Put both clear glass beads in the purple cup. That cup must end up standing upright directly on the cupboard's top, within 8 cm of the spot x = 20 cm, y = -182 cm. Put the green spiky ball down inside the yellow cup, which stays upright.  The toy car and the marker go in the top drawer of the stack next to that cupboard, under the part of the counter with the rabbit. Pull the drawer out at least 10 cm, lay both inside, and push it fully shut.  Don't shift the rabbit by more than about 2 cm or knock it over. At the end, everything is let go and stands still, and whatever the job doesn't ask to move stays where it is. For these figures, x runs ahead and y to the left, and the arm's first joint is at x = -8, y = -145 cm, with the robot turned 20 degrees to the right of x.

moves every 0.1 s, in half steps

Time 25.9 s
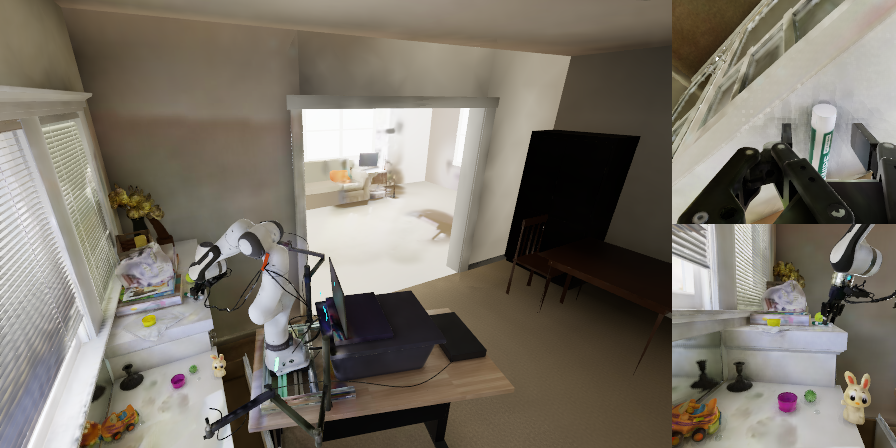C522 R313751608468594510471500404053e423636551

R506502494
R504500495
R502498496
R503496498
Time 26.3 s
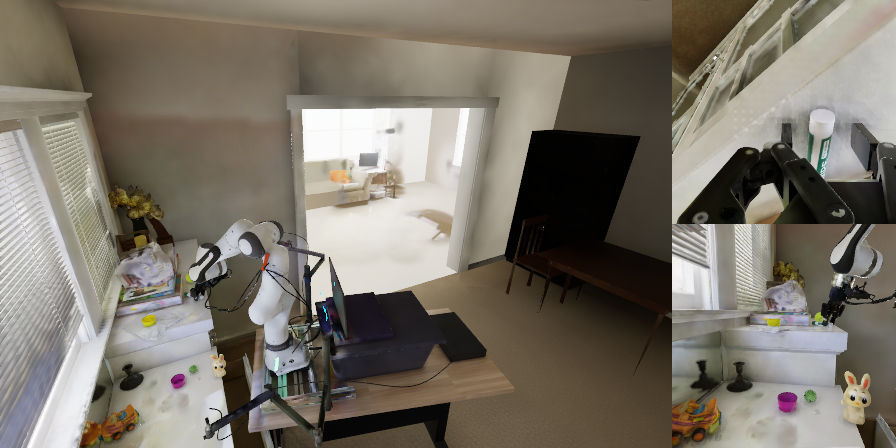C522 R313752608468594510472500404053e423636551

R503494498
R503494501
R503494501
R503498501
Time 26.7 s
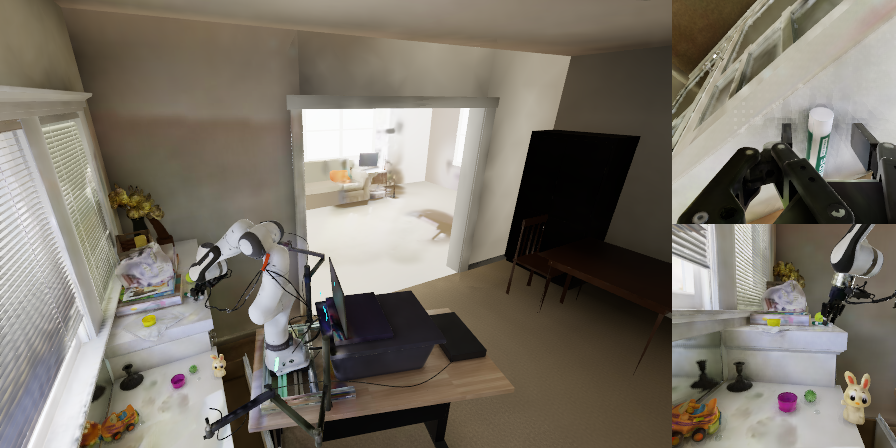C522 R313752607467594510472500404053e423636551

hold
hold
hold
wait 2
R500500500498500501460
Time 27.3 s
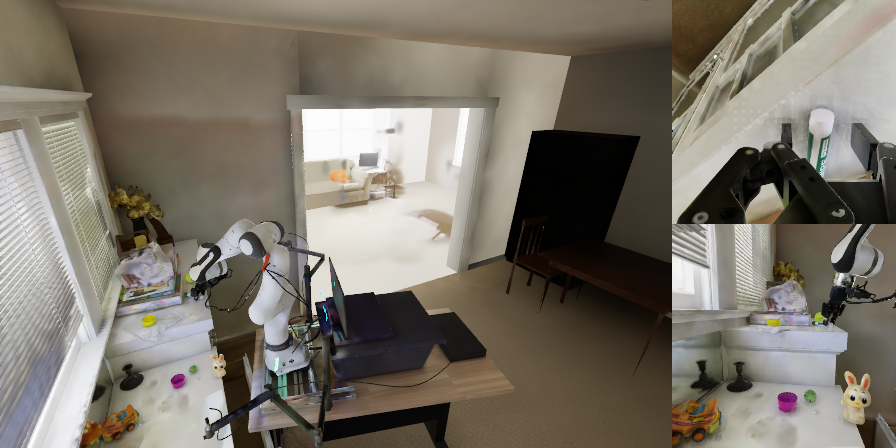C522 R313752607467594510472500404051e423636551

R500500500500500500460
R500500500500500500460
R500500500500500500460
R500500500500500500470
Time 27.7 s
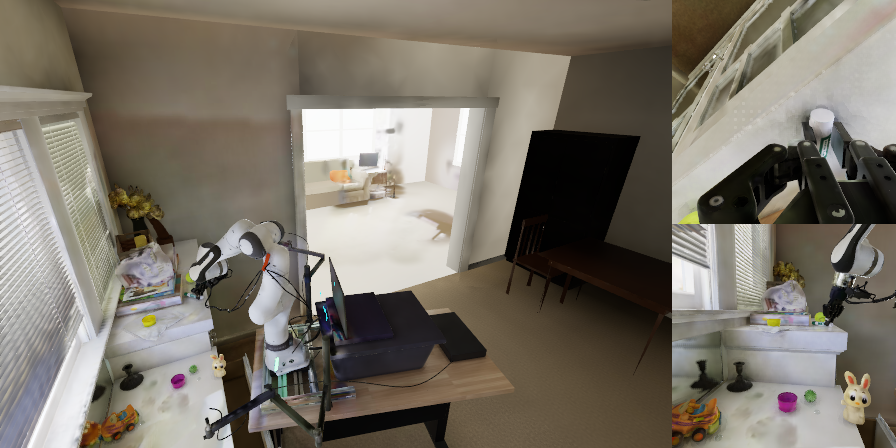C522 R313752607467594509472500404019e424636551

R500500500500500500479
R500500500500500500482
R500500500500500500482
R500500500500500500482
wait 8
R504480502
R509460503
R528434513506502498490
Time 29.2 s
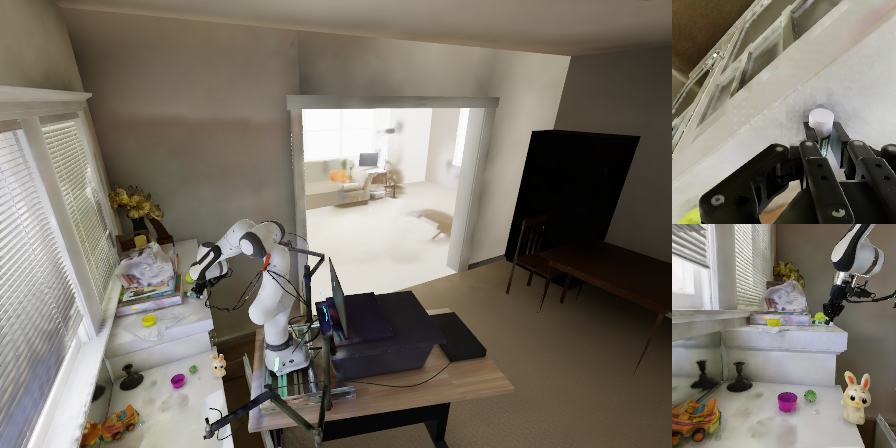C522 R313751608466594510472500404018e424636550

R545416518513504499490
R572432530518506495490
R592456536521508491490
R608484538521510489490
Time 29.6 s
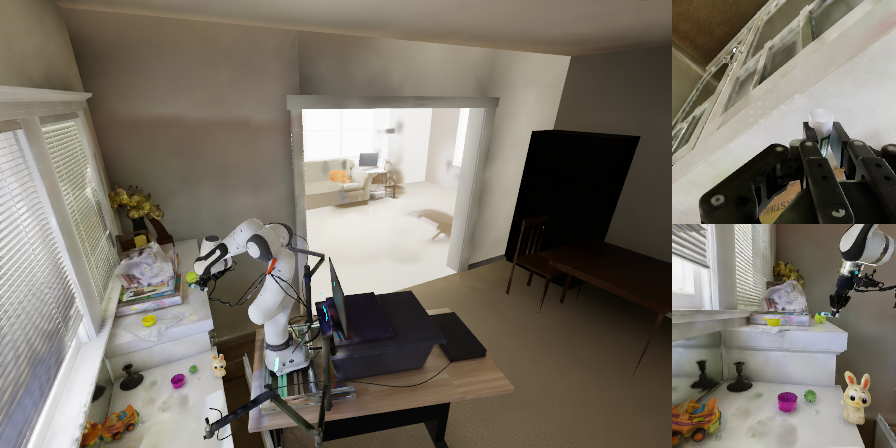C522 R319741611466593516472506404018e433636545

R586498526517510489490
R583512522516510487490
R582522521515510486490
R589530528518510484490
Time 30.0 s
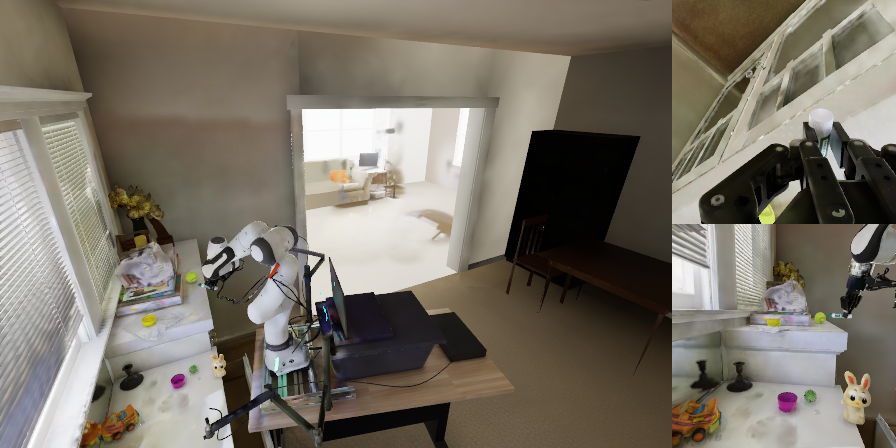C522 R331742615471593523470513406018e439637539

R570524524516508487490
R564536518515506486490
R558548513515504486490
R560562511514504484490
